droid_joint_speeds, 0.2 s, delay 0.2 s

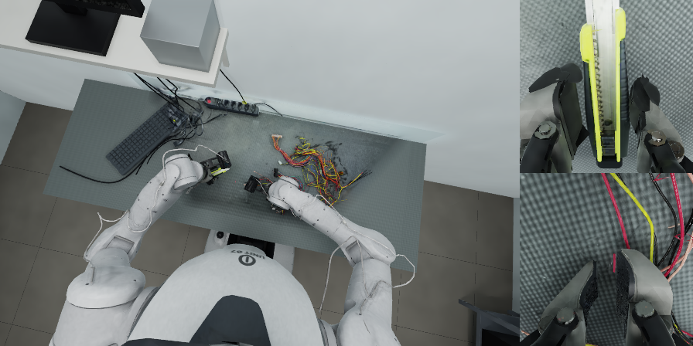R joints -43 -61 12 -98 -47 -8 74, 301 -37 12, 4 18 -98, 97 -24 -1, 12. L joints 82 -55 -69 -113 55 -26 -84, 324 226 74, 15 -16 -98, -82 -57 -3, 31. Camera 253 0 900, 14 3 -99, 20 -98 0

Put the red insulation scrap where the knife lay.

[0.02, -0.02, 0.00, -0.03, 0.02, 0.04, 0.05, 0.89, 0.00, 0.00, 0.00, 0.00, 0.00, 0.00, 0.00, 1.00]
